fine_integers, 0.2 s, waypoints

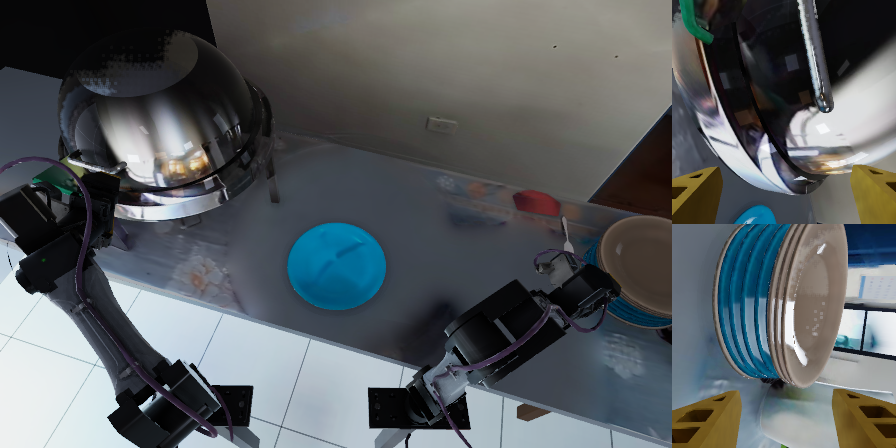R 216 -618 144, 41 -82 -40, 15 -37 92, 47. L 285 367 346, 90 2 -44, 42 -35 84, 69. Camera -166 -40 941, 56 -1 -83, 1 -100 2
21618,-61846,14429,19520,4279,3161,4746,28476,36731,34565,18445,12977,11749,6861

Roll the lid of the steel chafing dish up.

22219,-64395,14557,18334,4474,3427,4649,29368,37643,36275,16527,13528,12557,6321
